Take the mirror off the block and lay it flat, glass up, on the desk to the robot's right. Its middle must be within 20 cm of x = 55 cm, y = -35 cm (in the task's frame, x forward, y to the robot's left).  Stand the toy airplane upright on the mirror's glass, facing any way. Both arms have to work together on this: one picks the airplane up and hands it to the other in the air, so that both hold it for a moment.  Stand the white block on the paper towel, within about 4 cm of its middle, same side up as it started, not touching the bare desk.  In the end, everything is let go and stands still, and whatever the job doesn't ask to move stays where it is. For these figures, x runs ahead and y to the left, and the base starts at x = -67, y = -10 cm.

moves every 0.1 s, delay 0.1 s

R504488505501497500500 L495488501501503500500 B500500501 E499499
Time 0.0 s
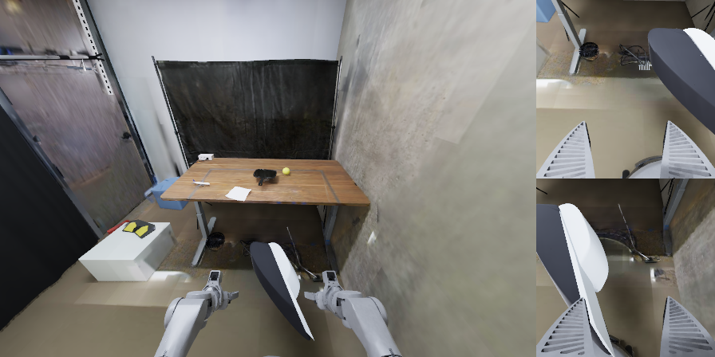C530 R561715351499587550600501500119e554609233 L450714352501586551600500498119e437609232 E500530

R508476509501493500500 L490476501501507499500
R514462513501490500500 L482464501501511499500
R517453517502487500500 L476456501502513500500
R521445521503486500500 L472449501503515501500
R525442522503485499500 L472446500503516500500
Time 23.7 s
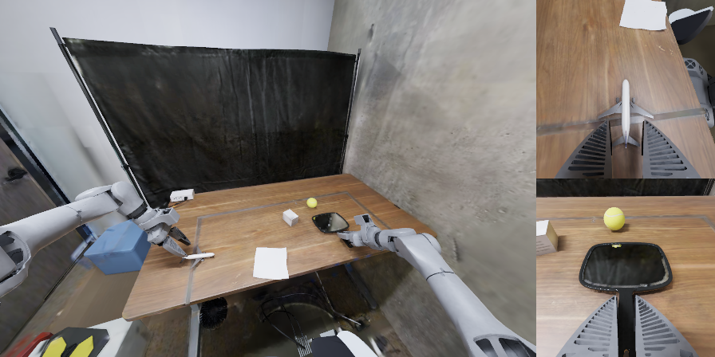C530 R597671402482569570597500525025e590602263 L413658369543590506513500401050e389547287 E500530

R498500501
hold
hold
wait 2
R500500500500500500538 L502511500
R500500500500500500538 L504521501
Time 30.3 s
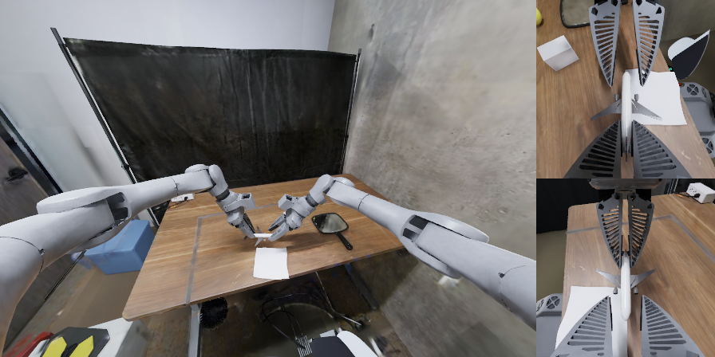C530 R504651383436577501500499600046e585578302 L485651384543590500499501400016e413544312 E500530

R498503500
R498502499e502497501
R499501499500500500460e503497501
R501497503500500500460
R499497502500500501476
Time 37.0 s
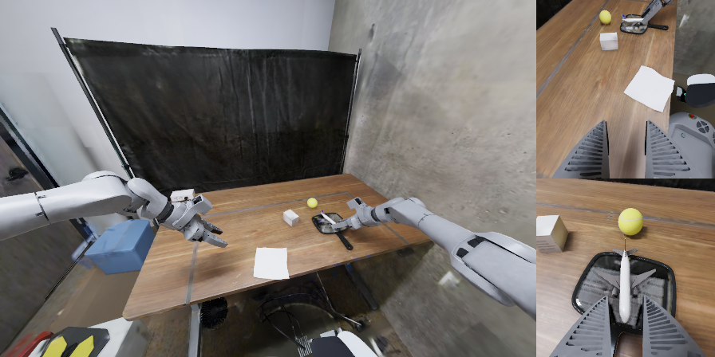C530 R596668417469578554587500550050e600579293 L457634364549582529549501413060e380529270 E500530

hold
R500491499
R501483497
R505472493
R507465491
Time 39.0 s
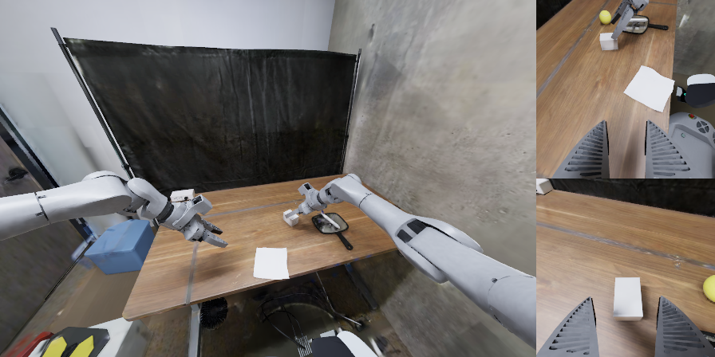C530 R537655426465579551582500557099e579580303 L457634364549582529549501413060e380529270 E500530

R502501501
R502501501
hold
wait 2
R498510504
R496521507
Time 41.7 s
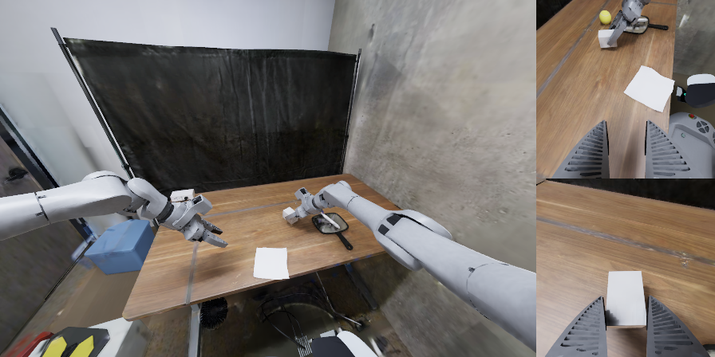C530 R535665430465579551582499558066e569577307 L457634364549582529549501413060e380529270 E500530

R486479462499497500490
R480492447500496500490
R475503436499495500490
R476506435499496499490
R473505435499495499490
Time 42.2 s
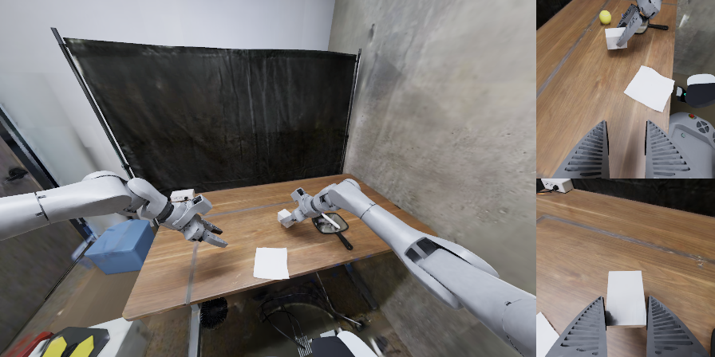C530 R525654410462578550579499562066e583588293 L457634364549582529549501413060e380529270 E500530

R471505433498495500490
R473504435499495500490
R472504435499495500490
R473503438499495501490
R473502441499495501490
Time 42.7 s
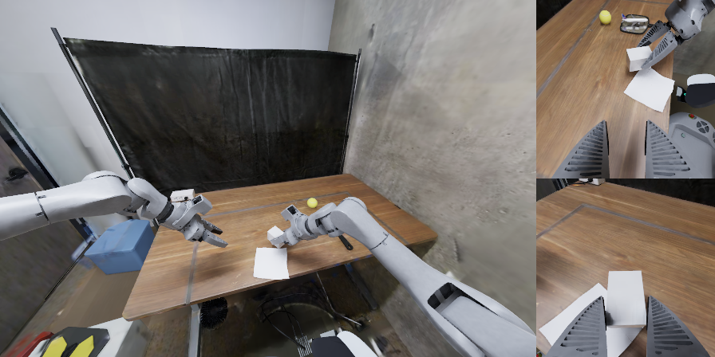C530 R512654382459579547574498567066e585598277 L457634364549582529549501413060e380529270 E500530

R482513460499497500490
R490524476e511501487
R496517490e513498495
R504506500
R501499502
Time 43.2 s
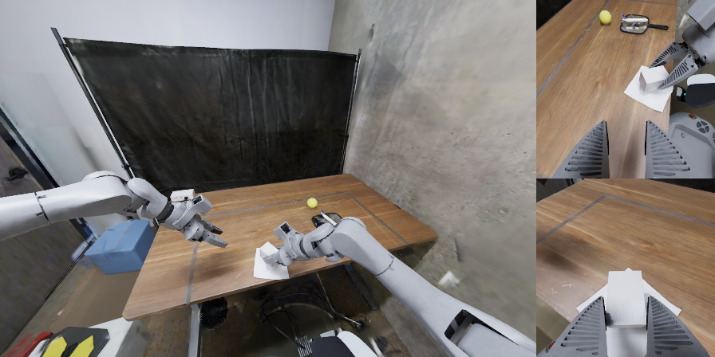C530 R504660364457579544571500571066e587602267 L457634364549582529549501413060e380529270 E500530

hold
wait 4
R500509499
R500517500
R502518500
R502514499
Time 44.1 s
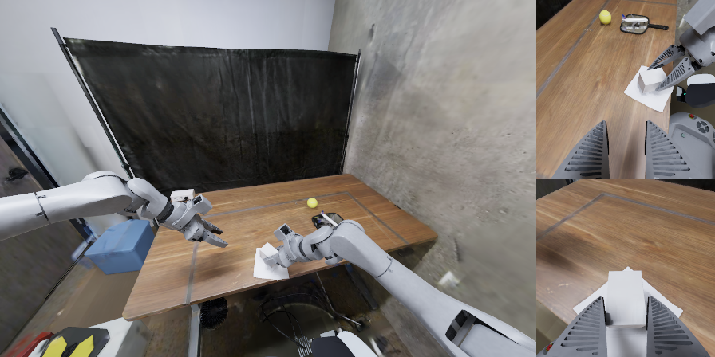C530 R504663365457578544571499571066e588602267 L457634364549582529549501413060e380529270 E500530

R501510499e509496502
R501508499e509495504
R504502504501500500528
R502500502500500500528
R500501500499500500524
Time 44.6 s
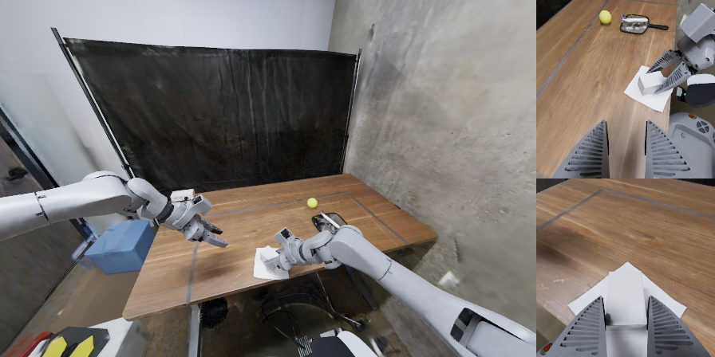C530 R505667365457578545571499571078e591601267 L457634364549582529549501413060e380529270 E500530

hold
R500501498
R500501498
hold
R502492497
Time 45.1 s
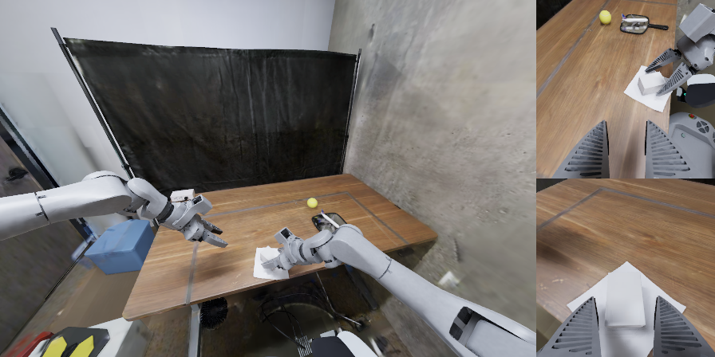C530 R505667365457579544571499570091e591600267 L457634364549582529549501413060e380529270 E500530

R504484495
R510473492
R514467487
R519463482e519492497
R522462477e522490496
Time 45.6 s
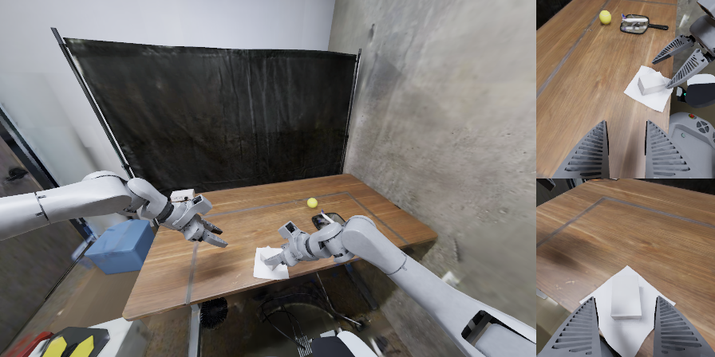C530 R508655361456579543571501571091e593600266 L457634364549582529549501413060e380529270 E500530

R524468484
R519477484
R510489490
R505498498
hold
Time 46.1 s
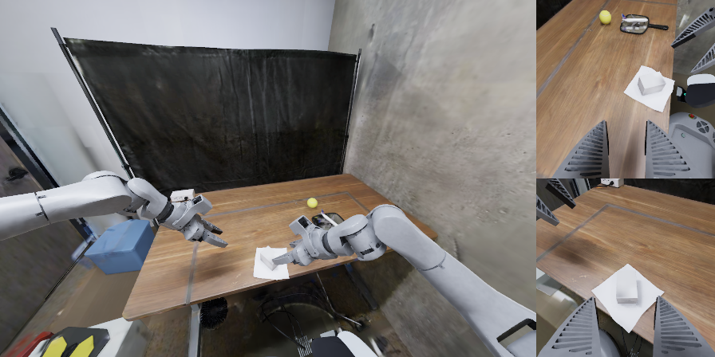C530 R515643353456579544571500571091e600597265 L457634364549582529549501413060e380529270 E500530

hold
hold
hold
hold
hold
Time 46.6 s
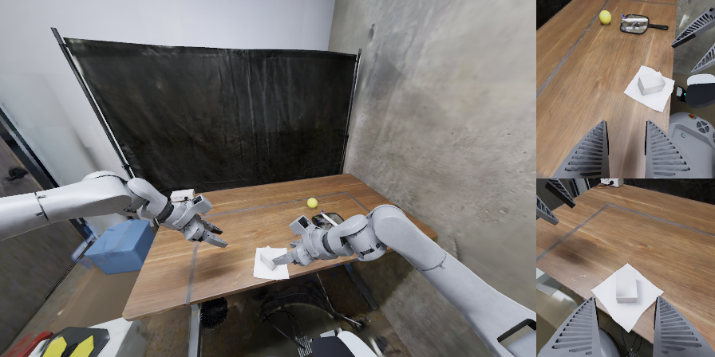C530 R516643353456579544571500571091e600597265 L457634364549582529549501413060e380529270 E500530

hold
hold
hold
hold
hold
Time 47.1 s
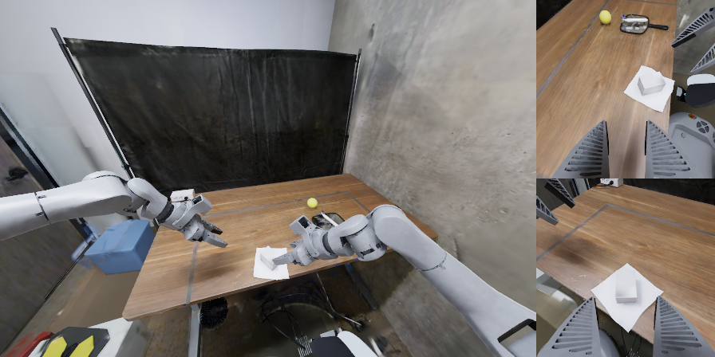C530 R516642353457579544571500571091e600597265 L457634364549582529549501413060e380529270 E500530

hold
hold
hold
hold
hold
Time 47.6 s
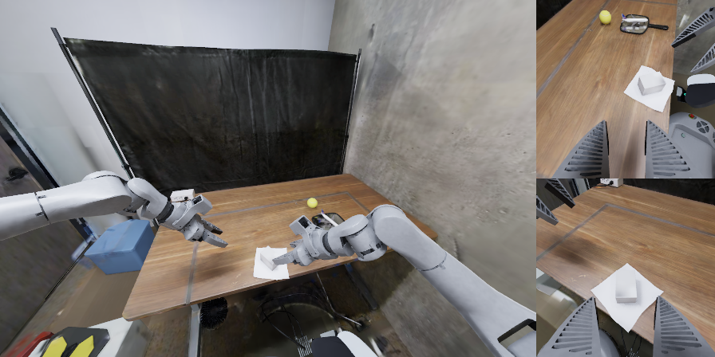C530 R516642353457579544571500571091e600597265 L457634364549582529549501413060e380529270 E500530

done
